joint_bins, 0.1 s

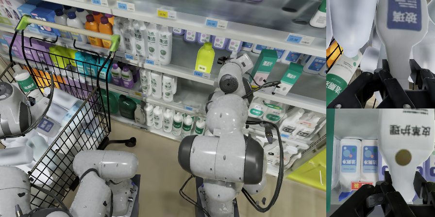R joints -40 -40 28 -161 -23 194 37, 519 -317 457, 88 -30 -37, 32 95 -1, 38. L joints -2 -69 54 -148 61 117 -55, 223 649 356, 33 34 -88, -92 31 -23, 37. Camera -311 16 1141, 60 1 -80, 2 -100 0

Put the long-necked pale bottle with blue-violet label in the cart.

128 128 128 128 128 128 128 1 126 130 130 131 126 127 128 0
